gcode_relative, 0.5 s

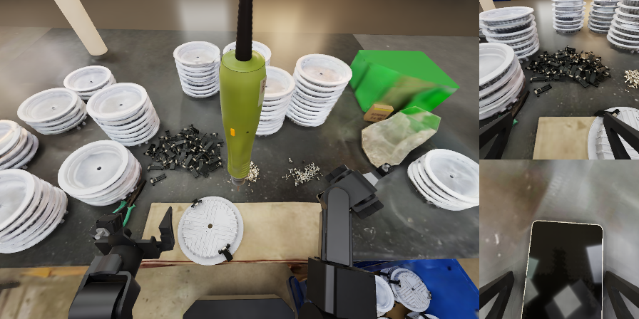R 527 -341 14, 25 -49 -83, -89 -45 -1, 99. L 445 225 120, 94 -1 -35, -2 -100 -3, 99. Camera 325 26 534, 53 -3 -85, -2 -100 2

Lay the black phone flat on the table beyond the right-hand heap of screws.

T1 G91 G1 X0.5 Y0.7 Z0.3 A0.0 B-0.1 C0.0 S39.8
